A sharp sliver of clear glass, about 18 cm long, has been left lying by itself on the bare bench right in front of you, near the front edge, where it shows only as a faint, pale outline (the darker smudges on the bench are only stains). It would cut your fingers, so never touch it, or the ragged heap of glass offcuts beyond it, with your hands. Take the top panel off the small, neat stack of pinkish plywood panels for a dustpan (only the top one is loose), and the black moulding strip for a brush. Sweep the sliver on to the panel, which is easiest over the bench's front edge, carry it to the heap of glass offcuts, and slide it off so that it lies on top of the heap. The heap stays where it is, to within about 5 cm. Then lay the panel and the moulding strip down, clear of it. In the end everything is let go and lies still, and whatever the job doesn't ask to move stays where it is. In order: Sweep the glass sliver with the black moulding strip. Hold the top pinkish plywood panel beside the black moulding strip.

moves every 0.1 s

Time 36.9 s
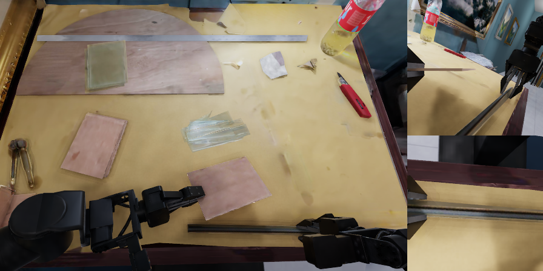C570 R567642231474597500495499600020e629546175 L503627256593523529490591461003e392566208

R501504493499497500490 L518498498518511512498
R501505494 L518498497517511511498
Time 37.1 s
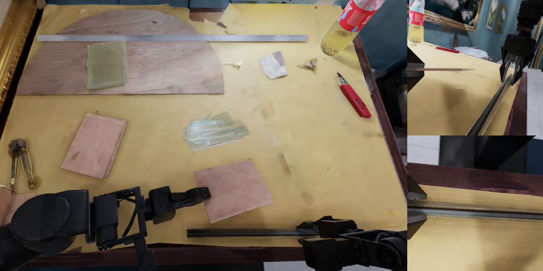C570 R567642230474596499493499600020e629546175 L507627255593528524478594474003e392566209

R502506497 L517500497515509509498
R501507497 L515502497514508508498
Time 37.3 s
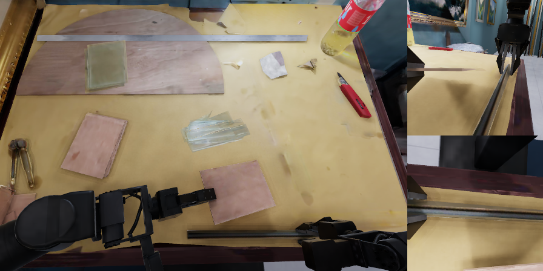C570 R567644229474596499493500600020e629546175 L510628254592532522470595487003e393568210

R501506499499499500506 L510508498508505505498
R501504500 L505512500503502502498
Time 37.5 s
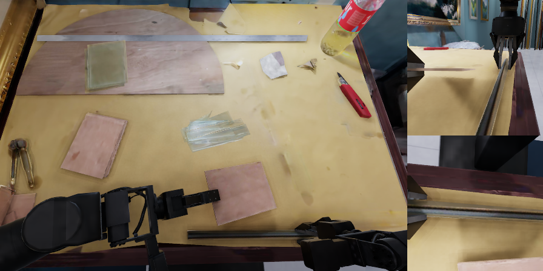C570 R567644229473596498493500600020e629546175 L512629254592534521467594492003e394569211

R501502500500499500514 L501513500501501501514
R501502499500500500510 L501509500500501500505
